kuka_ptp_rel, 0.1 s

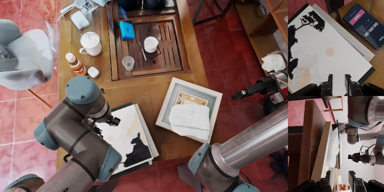R joints 34 -50 93 -52 -67 -85, 383 -448 95, -19 97 -14, 0 14 99, 38. L joints 46 -98 128 -115 -95 -12, 336 133 132, -10 -1 -99, 53 85 -6, 26. Camera 201 0 851, 30 -4 -95, -13 -99 0

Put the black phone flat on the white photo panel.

L: PTP_REL {A1 1.45, A2 -2.30, A3 3.33, A4 -1.62, A5 0.64, A6 -4.40}
L: GRIP(26.7)
